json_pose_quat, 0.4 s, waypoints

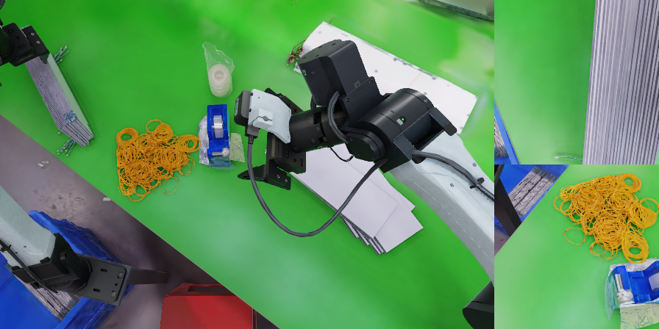R 269 91 249, -13 76 -63, 99 17 -1, 98. L 375 619 150, 10 22 -97, 77 -64 -7, 98. Camera 69 47 734, 33 8 -94, 23 -97 0
{"right": {"position": [0.269, 0.091, 0.249], "rotation": [0.329, -0.584, -0.689, -0.275], "gripper": 0.098}, "left": {"position": [0.375, 0.619, 0.150], "rotation": [0.082, -0.899, -0.419, -0.092], "gripper": 0.098}}

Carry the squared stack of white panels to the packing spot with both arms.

{"right": {"position": [0.269, 0.091, 0.248]}, "left": {"position": [0.371, 0.592, 0.170], "rotation": [0.044, -0.909, -0.404, -0.089]}}
